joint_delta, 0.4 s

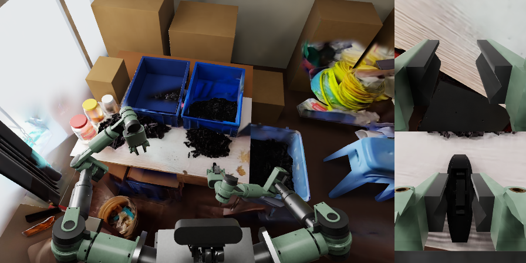R joints 149 -94 -138 -110 6 124 69, 427 -91 21, 71 -1 -70, -1 -100 1, 18. L joints 22 70 -51 -86 -66 118 -88, 514 308 77, 0 0 -100, 41 -91 0, 30. Camera -117 36 1188, 56 -3 -83, -2 -100 1

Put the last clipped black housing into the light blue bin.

R509496510495503515494496 L500500500500500500500502
